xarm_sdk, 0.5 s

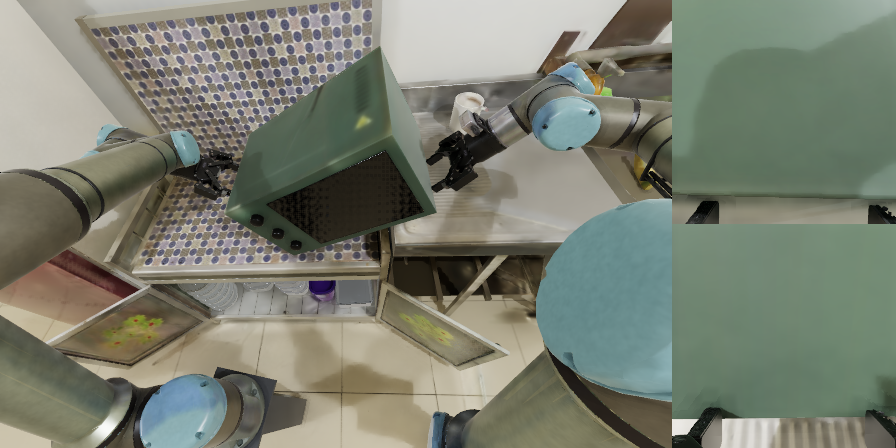R 591 -97 230, -9 67 -74, 99 15 2, 88. L 519 412 223, 13 -84 -53, -99 -15 -1, 88. Camera 71 1 752, 54 19 -82, 19 -98 -9
right.set_servo_cartesian([590.7, -96.5, 230.3, 178.6, -42.1, 99.5])
right.set_gripper_position(850)
left.set_servo_cartesian([518.8, 411.9, 222.6, -179.3, -58.0, -82.0])
left.set_gripper_position(850)

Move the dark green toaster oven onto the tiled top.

right.set_servo_cartesian([589.5, -92.8, 225.4, 178.9, -42.3, 99.4])
left.set_servo_cartesian([518.3, 416.7, 222.9, -179.2, -58.0, -82.1])
